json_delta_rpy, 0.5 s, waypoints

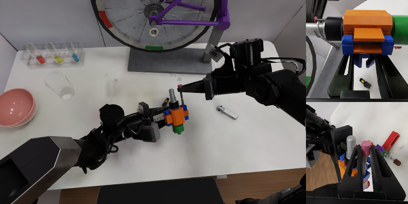R 340 -105 224, 14 92 -38, 63 -37 -68, 12. L 291 -66 160, 30 -94 -14, -76 -15 -63, 30. Camera 87 -3 696, 42 -3 -91, -7 -100 0

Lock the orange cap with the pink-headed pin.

{"right": {"position": {"x": -3.5, "y": -0.7, "z": -2.8}, "rotation": {"roll": -0.5, "pitch": 0.0, "yaw": 0.8}, "grip": 0.00}, "left": {"position": {"x": -0.6, "y": -0.7, "z": 0.5}, "rotation": {"roll": -0.1, "pitch": -0.2, "yaw": 0.2}, "grip": 0.00}}
